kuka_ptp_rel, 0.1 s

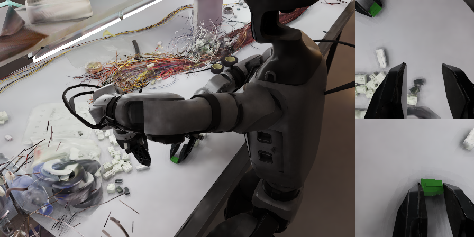R joints -51 -29 65 -10 36 31 19, 200 94 11, 0 81 -59, 100 0 1, 20. L joints -131 87 -143 3 -30 -42 -72, 201 213 111, -25 -24 -94, -71 70 0, 33. Camera -156 624 656, 43 -65 -63, -83 -55 0

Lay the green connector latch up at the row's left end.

R: PTP_REL {A1 0.15, A2 0.04, A3 -0.11, A4 -0.15, A5 -0.04, A6 0.22, A7 -0.06}
R: GRIP(32.4)
L: GRIP(32.8)
